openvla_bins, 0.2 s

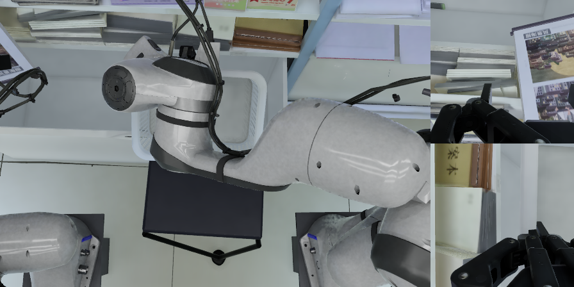R -37 -155 956, 32 -21 92, -5 97 24, 6. L -454 -161 826, -3 -26 97, -100 2 -2, 89. Camera 1453, 3 -23 -97

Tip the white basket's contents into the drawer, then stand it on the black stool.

132 165 141 96 126 129 0 128 128 128 128 128 128 255
